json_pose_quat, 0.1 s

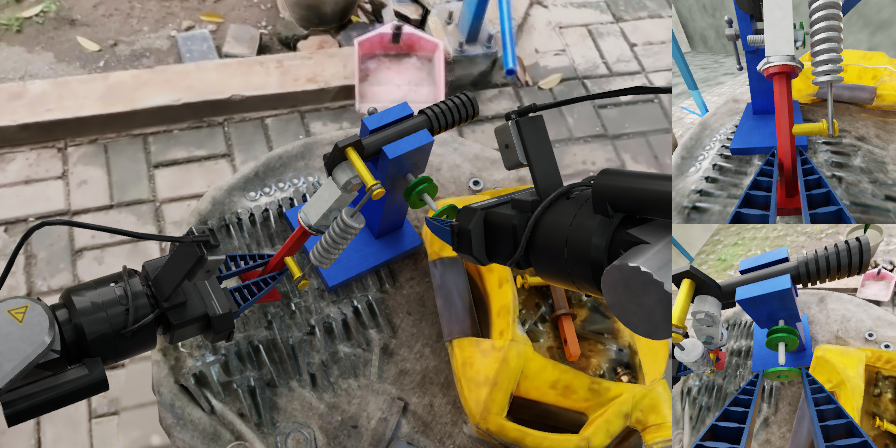R 504 -156 162, 52 50 -70, 47 -85 -26, 37. L 483 27 64, 50 -85 -19, -86 -51 0, 16. Camera 94 1 849, 50 -5 -87, 3 -100 7
{"right": {"position": [0.504, -0.156, 0.162], "rotation": [0.208, -0.903, -0.184, -0.328], "gripper": 0.037}, "left": {"position": [0.483, 0.027, 0.064], "rotation": [0.315, 0.670, -0.384, 0.552], "gripper": 0.016}}

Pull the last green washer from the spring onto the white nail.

{"right": {"position": [0.506, -0.154, 0.162], "rotation": [0.206, -0.904, -0.181, -0.328], "gripper": 0.025}, "left": {"position": [0.483, 0.028, 0.062], "rotation": [0.312, 0.672, -0.385, 0.550], "gripper": 0.000}}
